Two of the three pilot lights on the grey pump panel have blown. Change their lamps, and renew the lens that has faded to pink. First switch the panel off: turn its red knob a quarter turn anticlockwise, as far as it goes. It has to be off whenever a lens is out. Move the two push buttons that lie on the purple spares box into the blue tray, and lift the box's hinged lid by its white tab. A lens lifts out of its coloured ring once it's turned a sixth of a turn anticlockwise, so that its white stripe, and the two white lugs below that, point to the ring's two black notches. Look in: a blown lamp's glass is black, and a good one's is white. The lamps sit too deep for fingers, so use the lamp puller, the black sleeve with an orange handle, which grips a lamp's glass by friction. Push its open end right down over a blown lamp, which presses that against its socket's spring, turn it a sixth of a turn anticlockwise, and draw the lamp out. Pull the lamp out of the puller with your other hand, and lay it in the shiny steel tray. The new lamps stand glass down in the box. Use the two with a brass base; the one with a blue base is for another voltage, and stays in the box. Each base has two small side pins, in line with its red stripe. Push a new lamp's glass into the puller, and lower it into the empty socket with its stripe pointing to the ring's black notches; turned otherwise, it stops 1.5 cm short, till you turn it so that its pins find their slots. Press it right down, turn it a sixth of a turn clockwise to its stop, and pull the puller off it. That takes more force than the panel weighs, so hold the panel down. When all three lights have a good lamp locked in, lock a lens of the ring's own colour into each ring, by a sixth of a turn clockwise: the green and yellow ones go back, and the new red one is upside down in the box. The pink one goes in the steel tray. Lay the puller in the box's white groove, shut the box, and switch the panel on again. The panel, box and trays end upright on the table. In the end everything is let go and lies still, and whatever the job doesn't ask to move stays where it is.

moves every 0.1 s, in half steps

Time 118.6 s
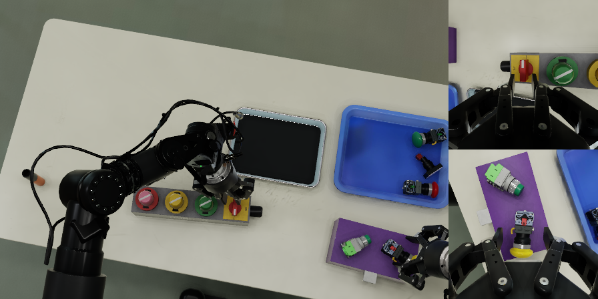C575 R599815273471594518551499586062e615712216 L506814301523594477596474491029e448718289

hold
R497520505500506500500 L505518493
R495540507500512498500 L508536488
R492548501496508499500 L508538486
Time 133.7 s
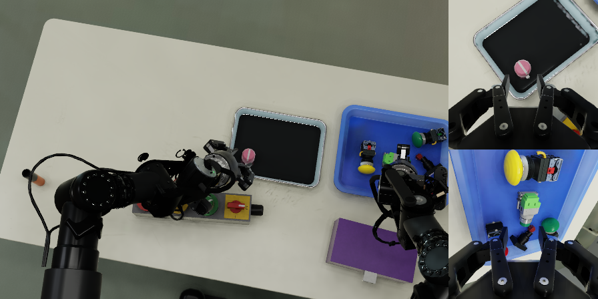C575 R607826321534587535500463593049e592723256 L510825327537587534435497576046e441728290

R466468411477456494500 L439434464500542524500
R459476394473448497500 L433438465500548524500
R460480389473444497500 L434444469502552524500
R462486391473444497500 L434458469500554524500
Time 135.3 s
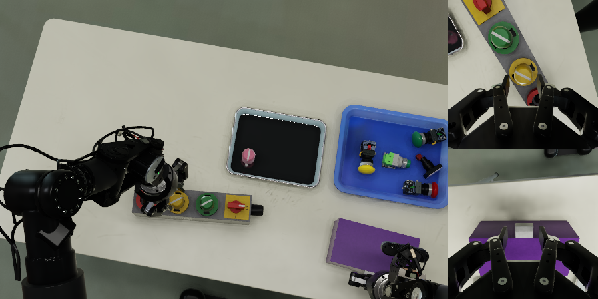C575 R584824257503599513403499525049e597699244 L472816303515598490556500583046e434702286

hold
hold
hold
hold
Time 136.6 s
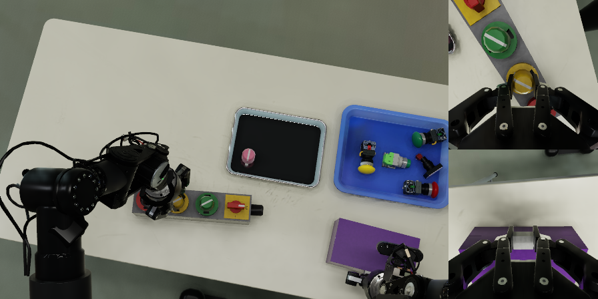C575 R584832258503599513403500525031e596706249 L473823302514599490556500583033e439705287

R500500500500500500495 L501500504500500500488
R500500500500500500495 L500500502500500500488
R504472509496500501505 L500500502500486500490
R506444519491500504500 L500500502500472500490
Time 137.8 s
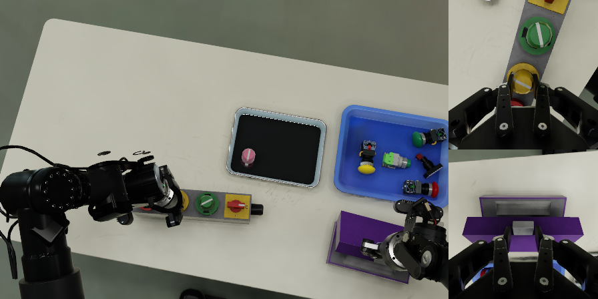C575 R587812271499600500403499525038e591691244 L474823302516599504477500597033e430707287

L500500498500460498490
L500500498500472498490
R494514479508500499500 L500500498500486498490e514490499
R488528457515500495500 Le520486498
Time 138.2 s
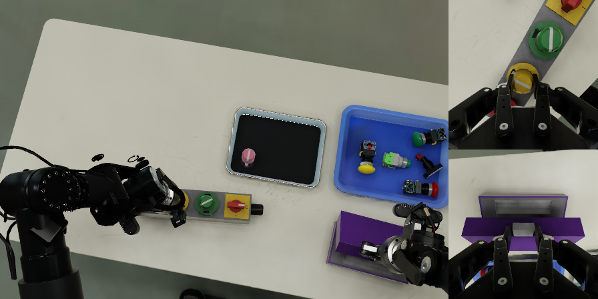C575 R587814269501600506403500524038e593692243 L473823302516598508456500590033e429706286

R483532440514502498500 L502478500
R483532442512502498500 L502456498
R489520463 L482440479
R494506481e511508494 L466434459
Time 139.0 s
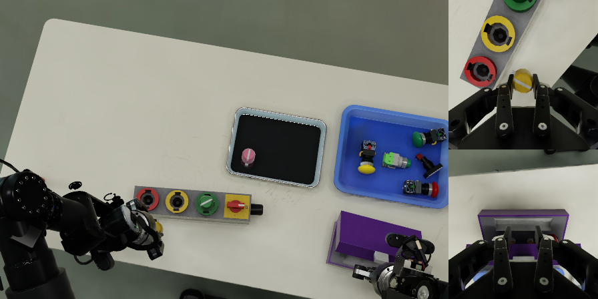C575 R585819261503599513403500525038e597694240 L461824284516598510457498590033e422704284

L481592440494500501490
L489570461492500501490
L498536488
L499512492
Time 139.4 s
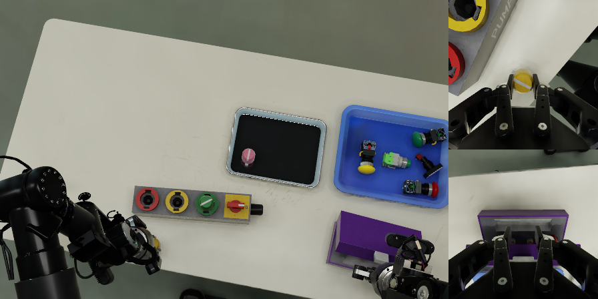C575 R585819261503599513403500525038e597694240 L459835278515599507457500590033e424716287

hold
hold
hold
R500500500500500500475 L502516498
R500500500500500500475 L502532498
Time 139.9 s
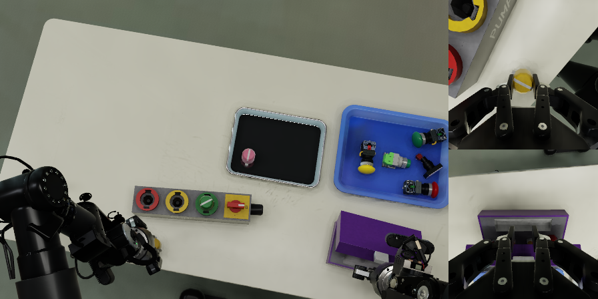C575 R585819261503599513403500525029e597694240 L459836278516598507457500590033e424717288

R500500500500500500485 L500524498500500500515
L500508498500500500515
L500502500502500500511
hold
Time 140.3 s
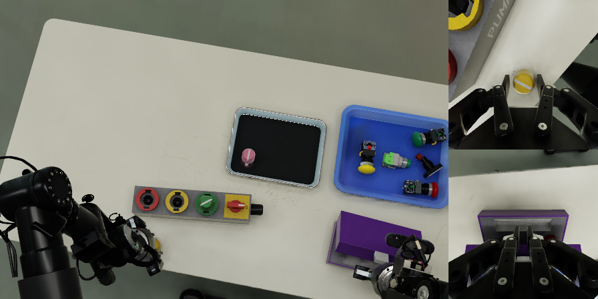C575 R585819261503599513403500525014e597694240 L459839278516598508457499590046e425720288

hold
hold
hold
R506480519
R511460537
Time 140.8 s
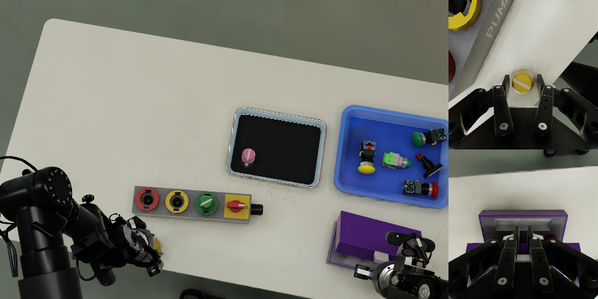C575 R585816262502599511403500525014e596693239 L459839278516598508457500590046e424719288

R521446571 L496474499
R524444587 L491448497
R527456607 L482446503499492494493
R528472611 L475456509498486486493
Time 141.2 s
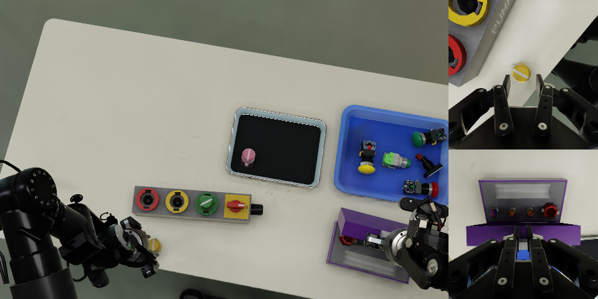C575 R590807279502599512403499525014e593689240 L457831276519598507455503589042e418712284

R528492599 L441466521496474478495
R524506589 L408472533497466472500
R518512564 L380480544499458470500
R512514547 L368484548501452469500
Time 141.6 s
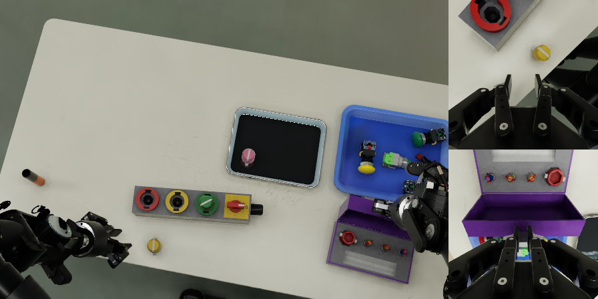C575 R594808295503599513403499525014e590694247 L440826281538592509439518577040e397707270

R502496510 L361486551507450470500
R494476481 L361490549511450472500
R495478485e512482476 L356496546517450479500
R500490498e510496488 L356500544520450484500
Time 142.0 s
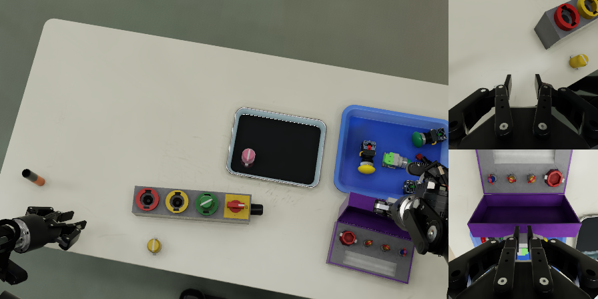C575 R594805293503599513403500525014e590693246 L413823293549580534420526554040e385710256

L359504542525458493500
L358510538527464505500
L382516533525476516500e491542494
L404520533523488524500e493540497
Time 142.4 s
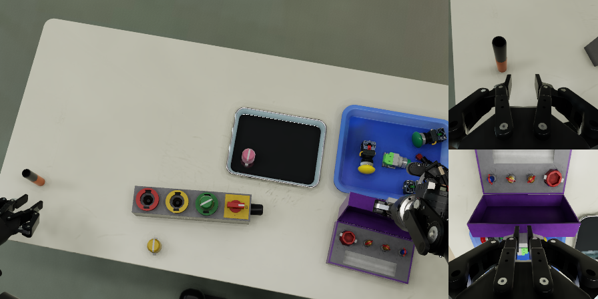C575 R593805293503599513403499525014e591693245 L388824304535572560409512539040e383718255

L442520529516494522500
L475522519509498519500
L498512513506500509500
L502506502
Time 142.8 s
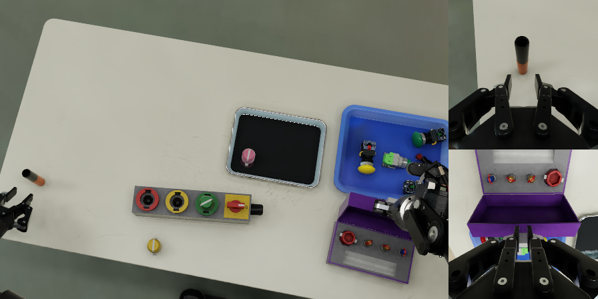C575 R593805293503599513403500525014e591693245 L382827307527571566407500538040e384722257

hold
hold
L499498504
L499498504
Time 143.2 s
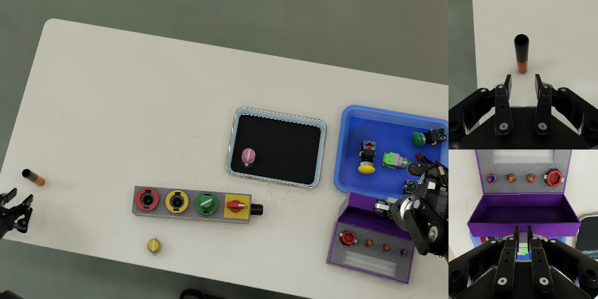C575 R594805293503599513403500525014e591693245 L382827307526571566407499538040e384723257

hold
hold
hold
R480496500503494508524 L507514515
R461492499505488517524 L512530530
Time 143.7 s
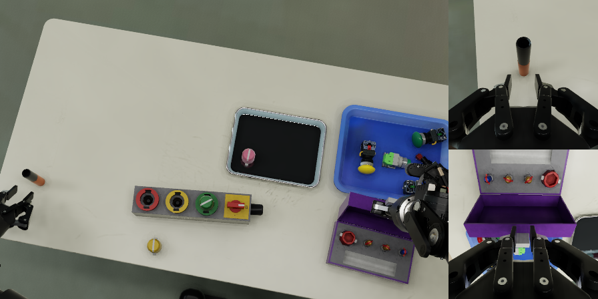C575 R591805293499599514403496522029e592693244 L383828310526570566407499537040e385724258

R422488496509482527515 L519544537
R395488490512478534500 L521550537
R370488487516472542500 L522544531
R363490486518472544500 L518538523e507538503
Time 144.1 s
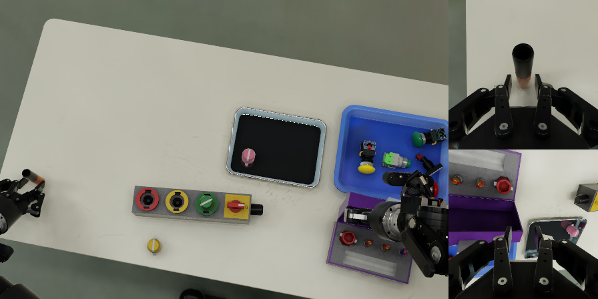C575 R568802292470593522405469502037e597694240 L386837318527570566407499538040e388733262

R361492484520472545500 L510524512e501524494
R365494484525470546500e532548498 L498514502
R369498481527472546500e530562509 L498506498498500500470
R369500481527474546500 L500502500498502500470
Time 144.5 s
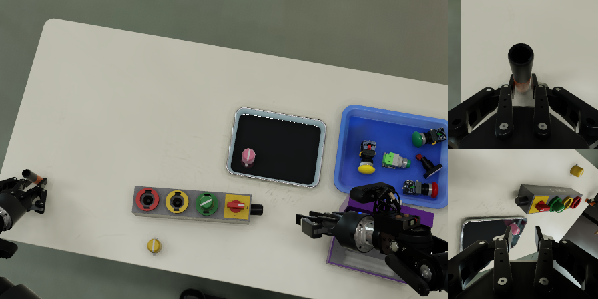C575 R539800290437572529423443473037e602704241 L387839319527571565408500538026e388735262

R368502479527476546500 L500502500500502500482
R364502480529476546500 L500500500500500500487
R362506480528478544500 L500500498500500500487
R360506480530482541500e472622546 L500500498500500500487
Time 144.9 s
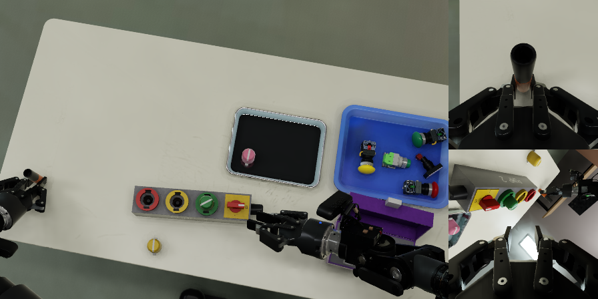C575 R511798288413540530450433446037e599721250 L387839319527571565408500538023e388735262

R371508481527486536500e467622532 L503482495496504501490
R386508486522490533500 L507464493494506499490
R419508492517492525500 L544450486487512498490e483432483
R446508493511494518500 L584452469481520497490e482420477
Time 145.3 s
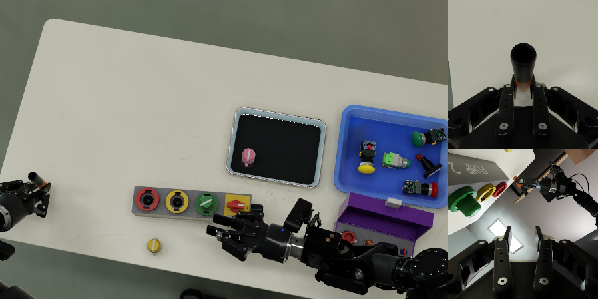C575 R492798286405516528469434431037e592740255 L394834314533577555412504546023e386726260

R476506500505498507500e498546486 L614446467480524491490
R492502499e513530479 L625450459476526492490
R505502505 L633454458476528492490
L637456457476530490490
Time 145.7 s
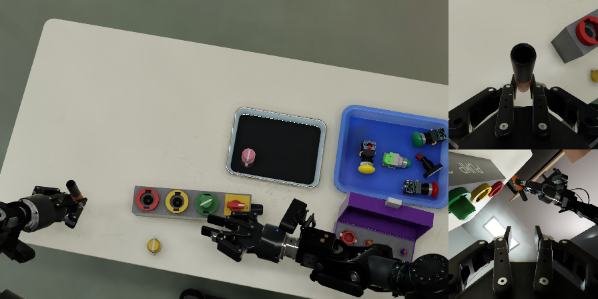C575 R490799286405513528471435430037e592746252 L420826303545584531423519561023e386715258

L636462455476532490490
L640464453476534488490
Re510516486 L641466450474536488490
Re511518484 L641470448474534488490
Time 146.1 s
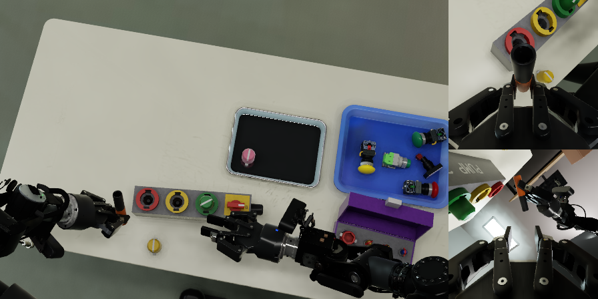C575 R489799286405514527471435430037e593746252 L443820293554584506438535570023e389712263

L642472444476534488490e540518556
L640474440476532488490e549526556
L631480440476528488490
L624484443478528490490
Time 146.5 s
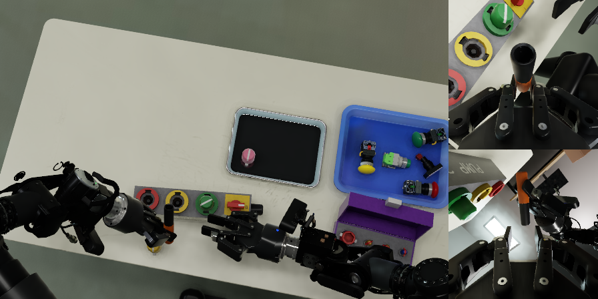C575 R490799286405513528470435430037e593747251 L474815281560577476459554573023e400716275

L588490460484522491490
Re506512489 L558496471488516492490
Re506512489 L526502487493506497490
L511500494
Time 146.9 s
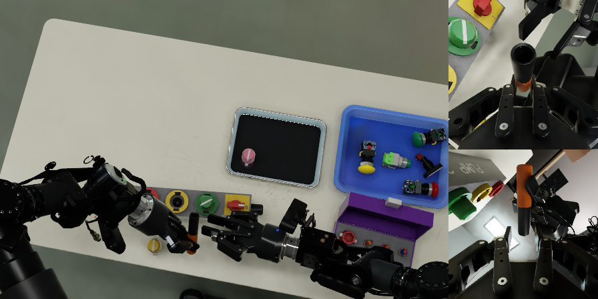C575 R490799286405513528470435430037e594749249 L484814276560572466468561572023e408720281

hold
hold
hold
hold
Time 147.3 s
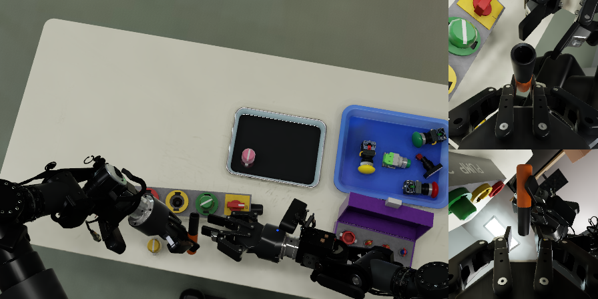C575 R490799286405513528470435430037e594749249 L484814276560572466468561572023e408720281

hold
R476504504
R453508510
R456504506
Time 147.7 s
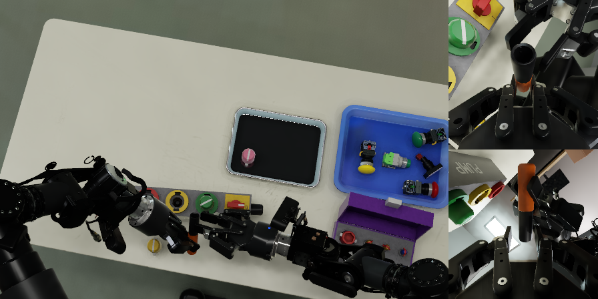C575 R486800288405514528470435430037e591750251 L485814276560572466468561572023e408720281

R474502503
R490502500498500502471
R496500499498500502471
R498498498500500500482
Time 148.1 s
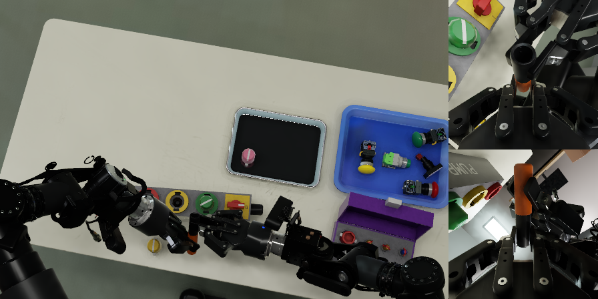C575 R483800288405513528471434431021e589752252 L484814276560572466467561572023e408720281

R500500502500500500487
R500500502500500500487
R500500502500500500487
L500500500500502500516
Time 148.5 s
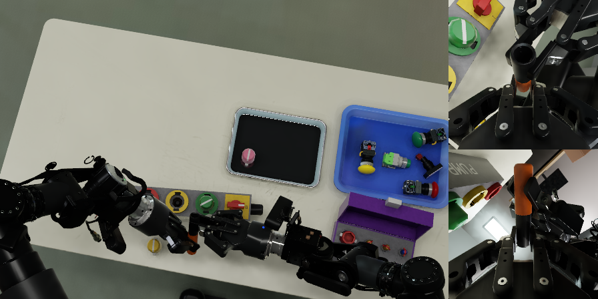C575 R483800288405513528471434431021e589752252 L485814276560572466468561572024e408720281

L500500500500502500516
L500500500500500500512
hold
hold
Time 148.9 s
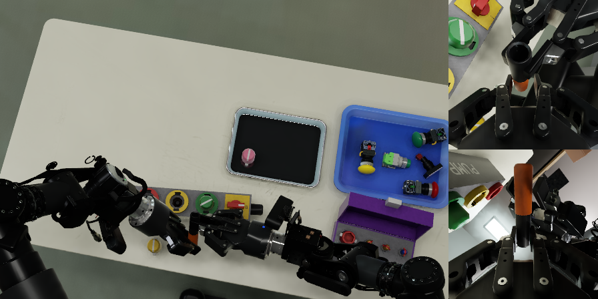C575 R483800288405513528470434431021e589752251 L485813276560572465468561572037e408719281

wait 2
R513516492 L486484511
R527532483 L471466517
R530536485489508504490 L465466519506490499505
R525526491479516508490 L466472514507482495505
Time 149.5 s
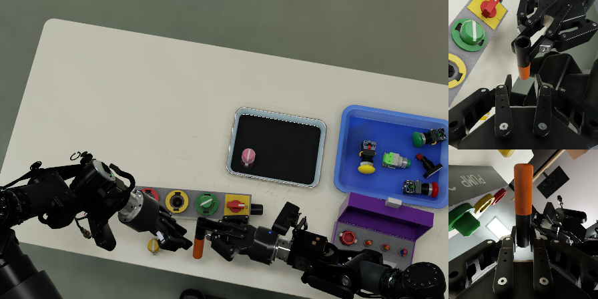C575 R487805286405512530470430435021e591755248 L480808278562572469466560572040e402715276

R521514494468524516490e520536454 L459478499510468488500
R522508496459530522490e521540445 L452482492516454485500
R521510494456532526490 L458484479513448481500
R519508494456532528490 L467486477512448477500
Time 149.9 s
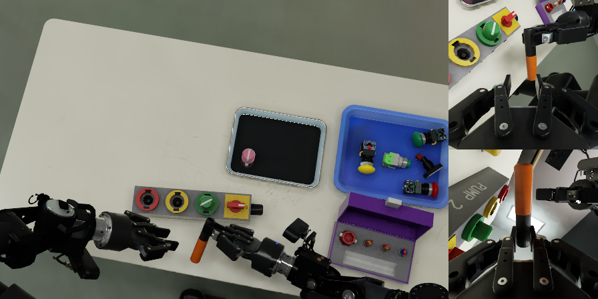C575 R491806286412508547473411464021e594762239 L472804278576565500452557566042e388714261

R517504495459530532490 L481490473512450477500
R517502495461530533490 L489494472510450478500
R517506495462530535490e496546430 L503496469508456476500
R515504495462528537490e491546424 L508500466506460477500
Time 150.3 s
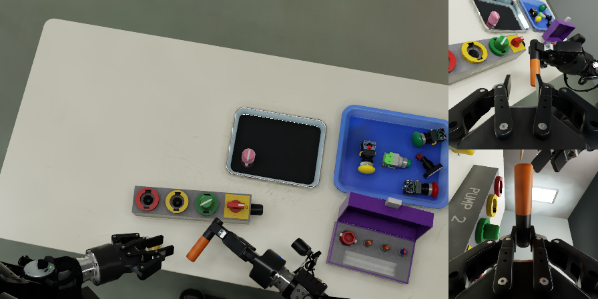C575 R495806286423503564492400495021e594770228 L471801275580549534441559554042e383719255

R519508494464526539490 L522500462504466475500
R521506494468524538490 L529502458502470475500
R519510494476518527490 L532504464502476479500e509608492
R513508494487512519490e486522444 L533504468501480482500e495598452
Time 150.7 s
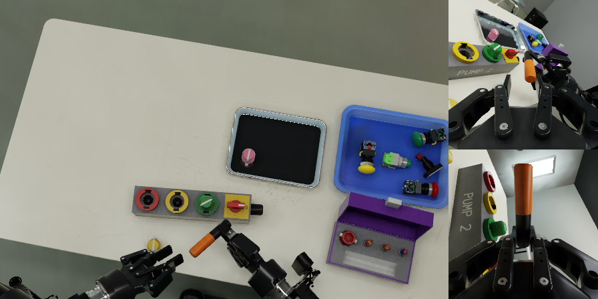C575 R498806286433499574516402513021e591776217 L477800271578533553440566547042e385737256

R508506497494506509490e487518450 L526508477499480484500
R506510497494504503490 L525510479499482486500
R502504498 L520506488500488490500
L513506492499490492500
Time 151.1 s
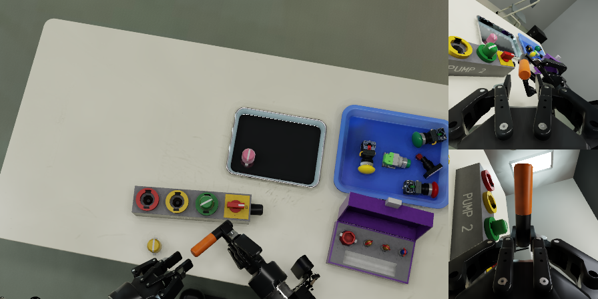C575 R499807286435499576520403515021e590778212 L481801268574526561441570541042e385750248

Re494506481 L508500497501494494500e499520474
Re494506481 L503502495
R500504498 L502502498
hold
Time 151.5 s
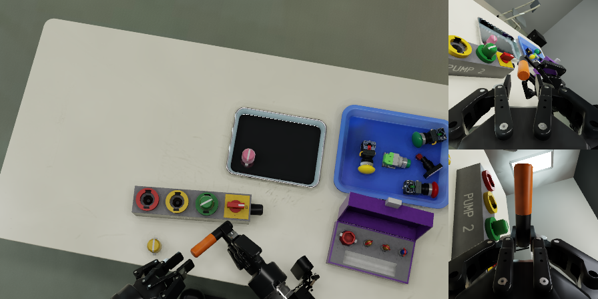C575 R499808286435499576520403515021e589778210 L481801268573524564442571540042e385752244

hold
hold
hold
hold
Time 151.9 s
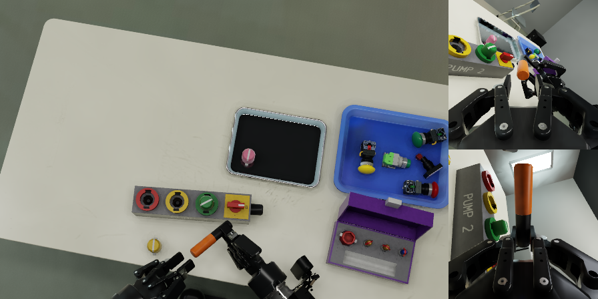C575 R499807286435499576520403515021e589778210 L482801268573524564442571540042e386752244

hold
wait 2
L517506515498500502500
L534512529
L541508533
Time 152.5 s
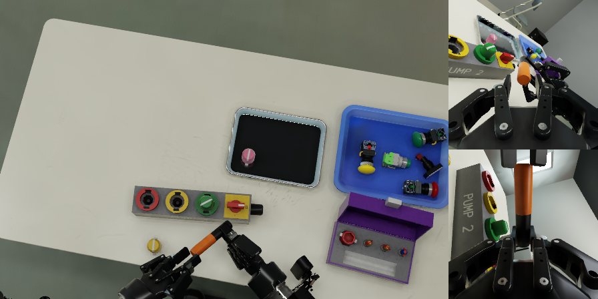C575 R499807286435499576520403515021e589778210 L485803271573526563441571539042e387754246

Re494506479 L538508530e512526488
Re491506475 L526504520e501518473
L507506507
L502506502498500500468
